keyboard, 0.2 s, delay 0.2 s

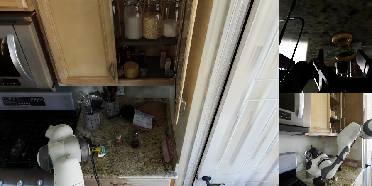R -323 1256 872, 78 63 0, -4 5 100, 60. Camera 1290, 0 64 77, 100 0 0

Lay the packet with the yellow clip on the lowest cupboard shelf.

> x1
